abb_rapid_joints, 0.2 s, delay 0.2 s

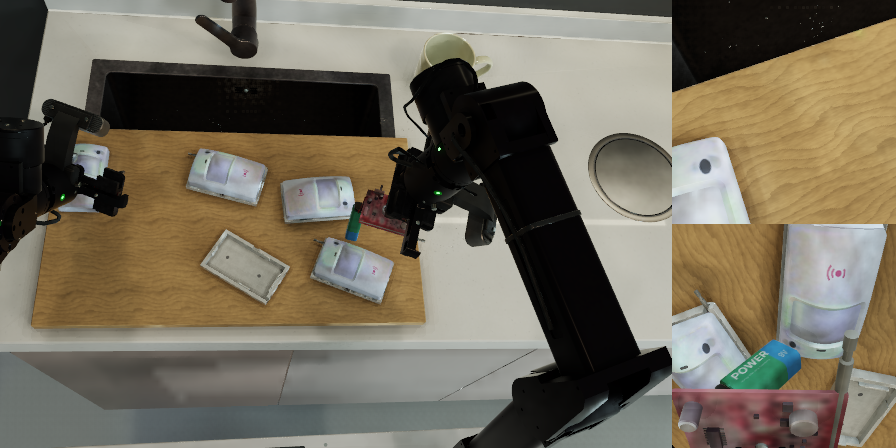R joints 15 98 107 -89 -10 125, 316 -178 183, 8 23 -97, -95 30 -1, 12. L joints -7 92 60 -14 11 10, 424 210 78, 64 -29 -71, -39 -92 2, 69. Camera -5 -6 862, 40 -14 -91, -5 -99 12
T_ROB_R: MoveAbsJ [14.6,98.3,107.2,-88.9,-10.1,124.8], vmax, fine, tool0;
T_ROB_R: g_MoveTo 11.7;
T_ROB_L: MoveAbsJ [-7.4,91.8,60.2,-14.3,11.3,10.5], vmax, fine, tool0;
T_ROB_L: g_MoveTo 69.5;

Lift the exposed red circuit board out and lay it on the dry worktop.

T_ROB_R: MoveAbsJ [5.2,98.0,104.1,-89.4,-13.2,108.4], vmax, fine, tool0;
T_ROB_R: g_MoveTo 0.0;
T_ROB_L: MoveAbsJ [-5.7,94.2,63.2,-13.6,20.6,21.3], vmax, fine, tool0;
T_ROB_L: g_MoveTo 69.3;
